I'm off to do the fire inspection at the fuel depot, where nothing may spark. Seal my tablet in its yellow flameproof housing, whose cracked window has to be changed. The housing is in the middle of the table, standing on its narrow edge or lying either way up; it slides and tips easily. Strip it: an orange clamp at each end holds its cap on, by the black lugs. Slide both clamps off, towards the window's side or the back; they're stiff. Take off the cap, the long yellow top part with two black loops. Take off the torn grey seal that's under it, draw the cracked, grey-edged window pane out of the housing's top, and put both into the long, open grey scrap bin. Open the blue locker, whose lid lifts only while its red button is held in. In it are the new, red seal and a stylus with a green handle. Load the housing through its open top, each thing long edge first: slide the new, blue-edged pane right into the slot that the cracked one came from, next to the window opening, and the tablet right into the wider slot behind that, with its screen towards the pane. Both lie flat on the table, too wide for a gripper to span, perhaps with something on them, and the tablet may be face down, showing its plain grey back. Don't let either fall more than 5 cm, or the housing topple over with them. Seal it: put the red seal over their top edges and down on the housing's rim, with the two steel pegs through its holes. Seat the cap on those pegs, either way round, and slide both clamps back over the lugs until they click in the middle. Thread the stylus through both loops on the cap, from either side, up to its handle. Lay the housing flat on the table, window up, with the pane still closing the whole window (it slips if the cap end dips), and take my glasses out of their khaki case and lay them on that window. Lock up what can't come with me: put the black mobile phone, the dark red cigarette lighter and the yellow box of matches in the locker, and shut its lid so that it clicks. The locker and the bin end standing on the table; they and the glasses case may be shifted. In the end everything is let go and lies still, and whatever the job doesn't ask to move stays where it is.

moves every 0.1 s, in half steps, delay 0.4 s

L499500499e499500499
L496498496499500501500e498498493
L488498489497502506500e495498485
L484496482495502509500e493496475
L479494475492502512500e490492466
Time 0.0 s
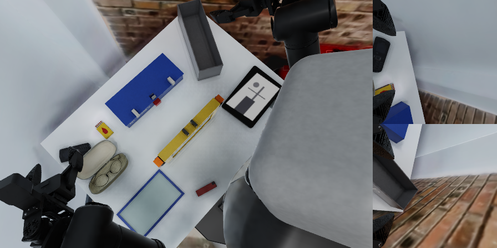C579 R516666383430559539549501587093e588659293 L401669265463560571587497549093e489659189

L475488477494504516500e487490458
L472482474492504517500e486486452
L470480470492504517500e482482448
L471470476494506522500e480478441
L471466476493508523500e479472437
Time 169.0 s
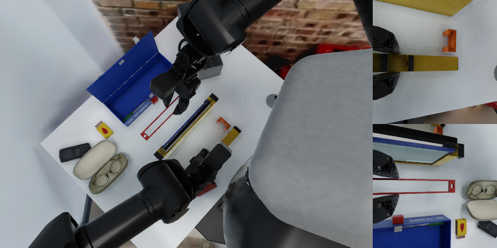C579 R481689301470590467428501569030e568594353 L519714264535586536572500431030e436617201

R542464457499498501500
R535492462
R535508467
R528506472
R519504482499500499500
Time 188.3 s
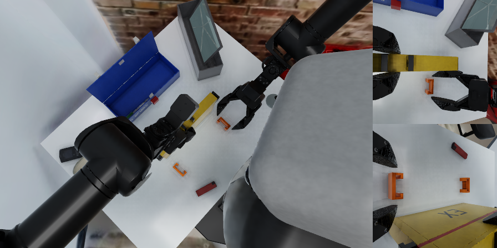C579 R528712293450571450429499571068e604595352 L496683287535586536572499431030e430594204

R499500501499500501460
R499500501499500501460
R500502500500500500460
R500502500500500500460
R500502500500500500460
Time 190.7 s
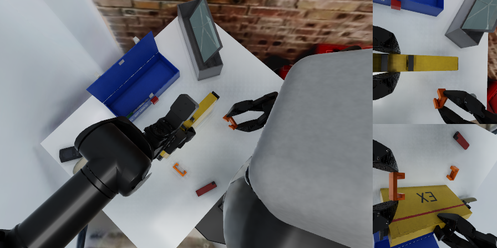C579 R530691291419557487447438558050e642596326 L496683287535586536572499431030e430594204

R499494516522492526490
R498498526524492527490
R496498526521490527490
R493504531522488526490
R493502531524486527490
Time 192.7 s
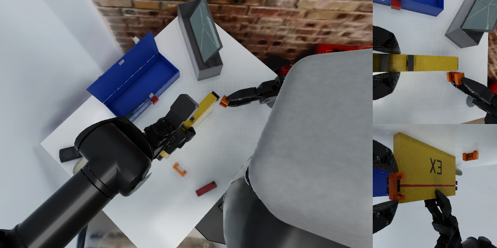C579 R525686307402500479500400501050e642619314 L496683287535586536572499431030e430594204

R496500502500502503490
R492502503
R492502503
R492500500
R494500497500510500490
R493500496500520500490
R494500497499524501490
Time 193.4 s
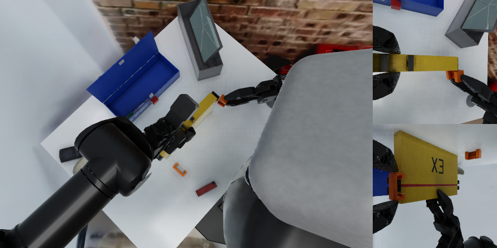C579 R523686308402498480501400501050e642621313 L496683287535586536572499431030e430594204

R496498499499524501490
R496498502499512499490
R496498502
R493498505
R492498506
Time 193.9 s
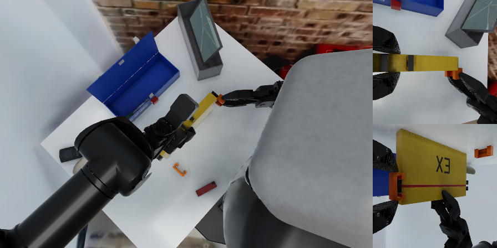C579 R522686308400498495502400500050e644622307 L496683287535586536572499431030e430594204

R495498506
hold
hold
hold
R496498504
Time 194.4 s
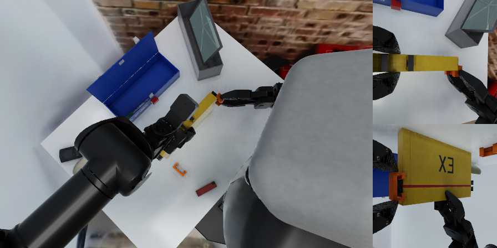C579 R521686309400499498501400500050e644623305 L496683287535586536572499431030e430594204

R493498507
R493498507
R492500509
R491500510
R492498509 L503502497
R492498506 L503502497
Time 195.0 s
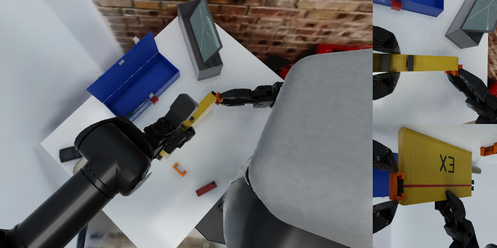C579 R520686310400499497501400501050e644624305 L496683288535586536572499431030e430594204

R490498508
R492498506
R497500503
hold
hold
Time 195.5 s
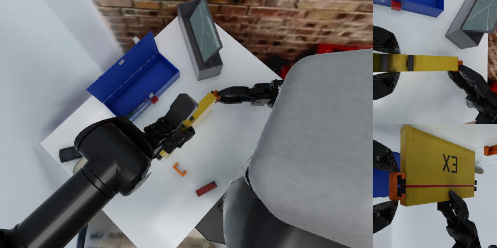C579 R518686312400499498501400500050e643624306 L495683288535587536572499431030e430594204

hold
R500498500500502500519 L501500499501500499522
R500498500500502500519 L501500499501500499522
R500500500499500501516 L501500499500500500519
R500502500500500500507 L500498500500500500508
hold
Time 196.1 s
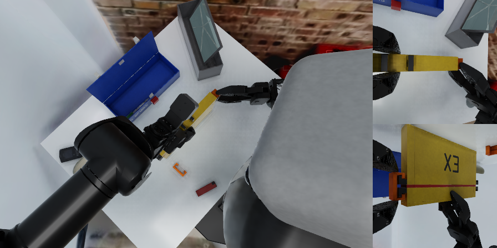C579 R517686312400499498501400500051e643625306 L496683288535586536572499431030e430594204

hold
hold
hold
R528500499 L499468501
R554498497499498499500 L499440501
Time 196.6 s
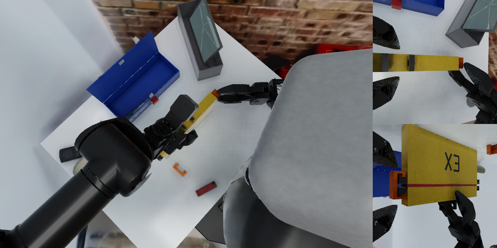C579 R517686312400499498501400500067e643624306 L496684287535587536572499431050e430594203

R566502498496498496500 L497424506
R543500501 L497450503
R518492489492496490485 L494460483504502498517
R505478480485492484485 L494458456503502494517
R502478480487492488489 L494462465503500494513
R495480479488494489500 L497486456502500491505
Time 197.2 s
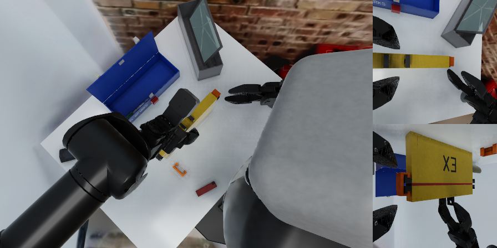C579 R527686312400499497501400502067e645618309 L496673287536586535572498431050e429589202

R489482476485494487500 L499506439502500489500
R485474475485492487500 L499518424501500487500
R491484483490494491500 L502512448501500490500
R489484485490494491500 L510500447505500491500
R488482481485492487500 L518488438511502491500
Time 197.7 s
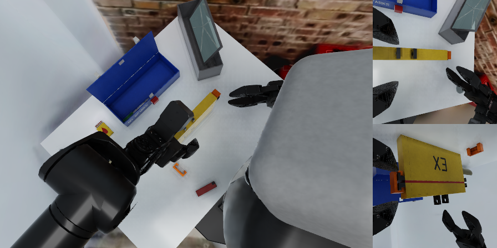C579 R528682307401511492488402514054e646608316 L495665278541583537571497429066e430586187

R482474475485490487500 L523488427509500490500
R489486482491494492500 L515494451504498493500
R488480478488492489500 L507522460505498494500
R483476471481490482500 L501546460511500497500
R482472484485494489500 L506546457504496493500
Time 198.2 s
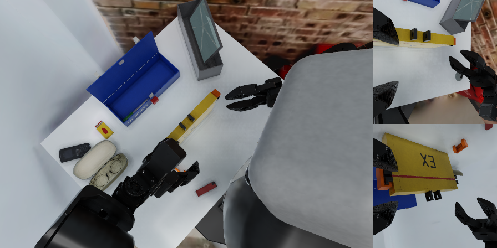C579 R524678303403521484476406525054e642599326 L497665263548577542569496428066e438589162

R485478489490496491500e512500484 L499552472498494493500
R485478484488494486500 L487566485
R479472481485494487500 L484576485499496499500
R485480489491496492500 L491552489
R487482488491496492500 L491552489
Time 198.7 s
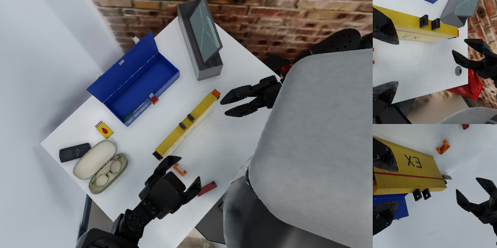C579 R521673297408530474463414534054e643595326 L498671254551572548569500428066e450591145

R484482485488496486500 L486564495501498499500
R478478483488496486500 L483578489500496500500
R484482488492496490500 L490554488
R484484488492496490500 L491552492
R481484488489498485500 L486564501500498500500
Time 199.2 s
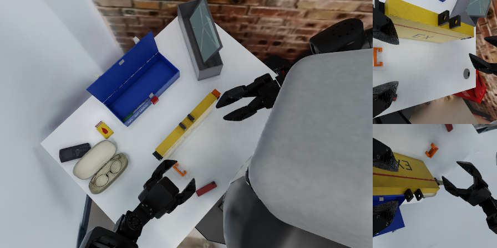C579 R518669292414538467451424542054e643595325 L494685252550571550571500429066e448593148

R479480484488498484500 L483578498
R485484489494498492500 L491552495
R478486488492498485500 L497524494
R472486486487500472500 L501506499
R465478482489500471500 L501504499
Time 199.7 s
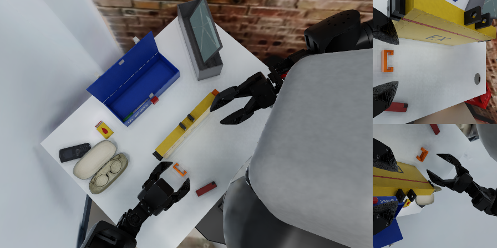C579 R514666289420545461440437549054e640594330 L490700252549570552572501431066e444597154

R465484485492502471500 L500504497
R464490489497502470500 L500504497
R463496496499504469500
R463498502501506469500
R464502507503508470500
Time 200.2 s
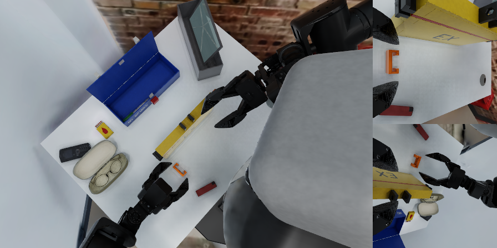C579 R508664286431558457429458557054e627589341 L490704252549571551572500431066e442599157

R465500506504508474500
R468500506503508479500
R472500504502506483500
R482500505502502491500
R485498505501502493500
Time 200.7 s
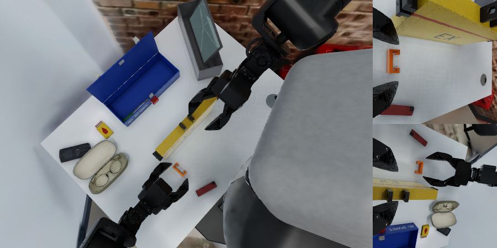C579 R501665285449576459424483563054e598576353 L490705251549571551572500431066e442599157

R489500503501504487500
R483500504502504489500
R483500504501504490500
R485500505501504490500
R486500503501502493500
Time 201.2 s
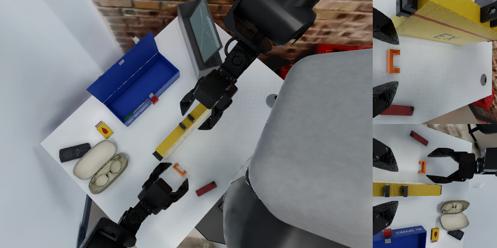C579 R497666285459583462426494567054e583570353 L490705251549571551572500431066e442599157

R490498502
hold
hold
hold
R500522500 L500518503
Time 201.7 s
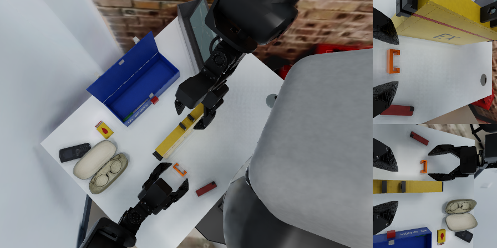C579 R494667286465586463427500569054e574567352 L490705251549571551572500431066e442599157

R500544500 L497534506
R504552498 L497536503
R504532498 L497524500
R504526498 L500522497
R500526500 L501524499
R503526500 L501522499
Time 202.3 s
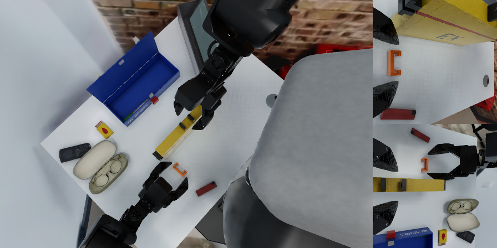C579 R493672286464586464427499569054e573569353 L489709252549571551572501431066e441601160

R501514499 L500512500
R501512499 L500504500500500500460
R500514500 L500500500500500500460
R503516500 L500500500500500500460
R501514499 L500500500500500500460
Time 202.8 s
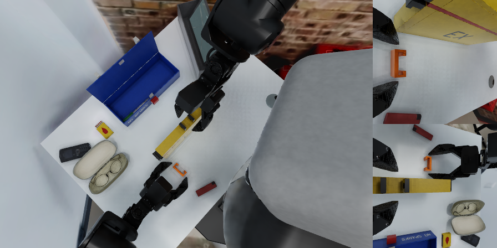C579 R494678286465586464427499569054e571573353 L489714252549571551572500431066e440604163

R501514499 L500500500500500500460
R500514500 L500500500500500500460
R501508499500502500460
R501504499500502500460
R503502497499500499460
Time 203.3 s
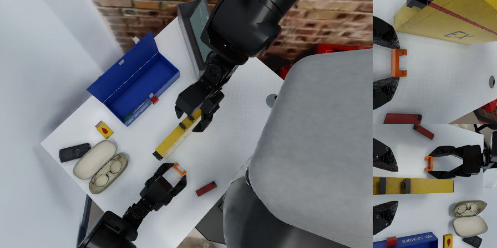C579 R494681286465586464427499569054e570575353 L489715252549571551572500431050e440604164

R503502500500500500470
R501502501500500500470
R500502500500500500470
hold
hold
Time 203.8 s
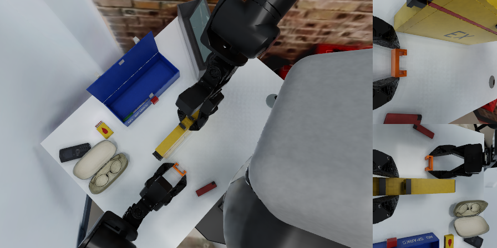C579 R494682286465586464428499569030e570576353 L489715252549571551572500431050e440603162

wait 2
L495460490506500505490
L489420482509502511490
L482416470516504518490
L474428463524504527490
L474440452524504527490
L475438456524504527490
L474444455524502527490
L475444456527502527490
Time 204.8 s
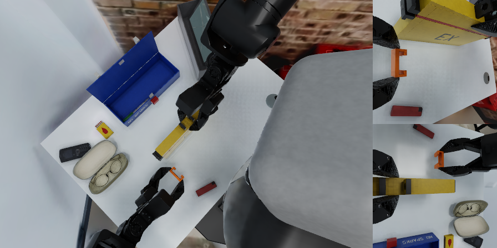C579 R494682286465586464428499569030e570576353 L486702247542571556568516429050e448596150

L480456457525504526490
L483466460524504527490
L490480464527504524490
L501490466526504521490
L513508471528506520490
